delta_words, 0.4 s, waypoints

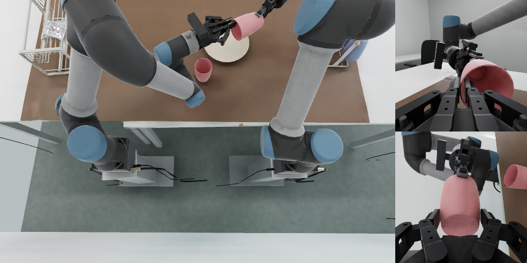R 217 699 625, -67 6 -74, -9 98 16, 60. L 121 696 605, 87 0 49, 49 -1 -87, 8. Camera 973, 0 97 26, 100 0 0

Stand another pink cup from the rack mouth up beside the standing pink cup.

R right 0 tipaway 0 open 18 L down 1 tipaway 1 close 7
